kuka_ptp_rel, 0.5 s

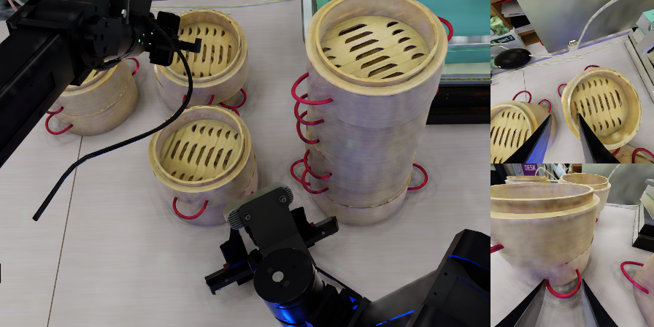R joints 58 124 49 55 30 9, 337 70 24, 85 43 -29, 45 -89 1, 41. L joints -12 118 100 -30 -3 5, 546 198 136, 67 -8 -74, -23 -97 -11, 36. Camera 1 0 725, 50 10 -86, 3 -100 -9

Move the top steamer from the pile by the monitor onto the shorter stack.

R: GRIP(31.0)
L: PTP_REL {A1 0.36, A2 5.96, A3 3.66, A4 2.37, A5 0.26, A6 0.27}
L: GRIP(36.5)
